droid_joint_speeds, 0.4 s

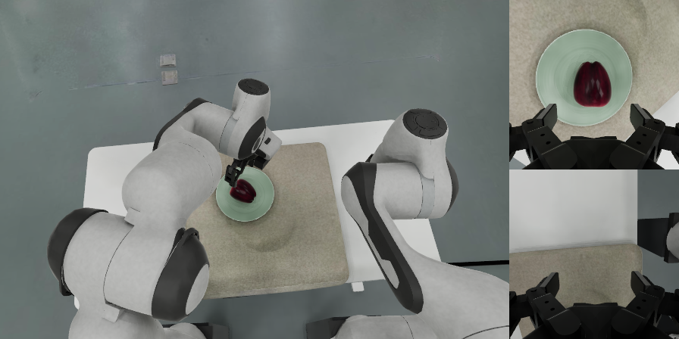R joints -1 -40 1 -155 1 113 45, 324 -249 307, -3 0 -100, -100 1 3, 85. L joints -14 10 -9 -124 4 119 55, 457 64 173, -21 13 -97, -79 56 25, 84. Camera 32 28 1155, 41 0 -91, -4 -100 -2

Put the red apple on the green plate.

[0.00, 0.00, 0.00, 0.00, 0.00, 0.00, 0.00, 0.00, 0.00, -0.01, 0.00, 0.03, 0.00, -0.04, 0.00, 0.00]
